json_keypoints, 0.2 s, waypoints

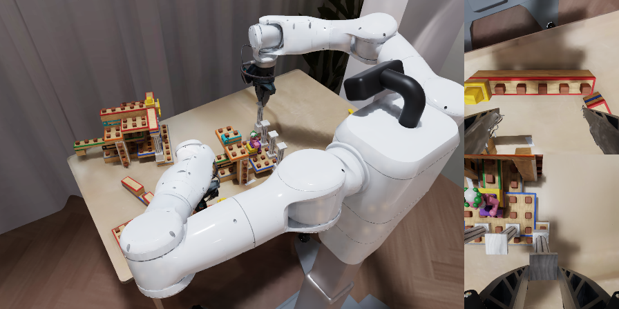R 526 -129 204, -1 1 -100, 98 -21 -1, 28. L 347 271 110, 25 -7 -96, 28 96 1, 86. Camera -238 542 957, 57 -40 -71, -58 -82 0
{"right": {"points": [526.4, -129.8, 324.0, 502.3, -123.7, 204.3, 548.8, -133.6, 203.8]}, "left": {"points": [316.4, 279.0, 225.9, 361.5, 321.9, 110.5, 332.3, 220.2, 109.8]}}

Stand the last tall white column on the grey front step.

{"right": {"points": [529.6, -126.2, 317.5, 519.7, -124.7, 197.5, 539.2, -129.0, 197.5]}, "left": {"points": [316.8, 278.6, 226.5, 361.9, 321.6, 110.9, 332.6, 219.2, 110.4]}}
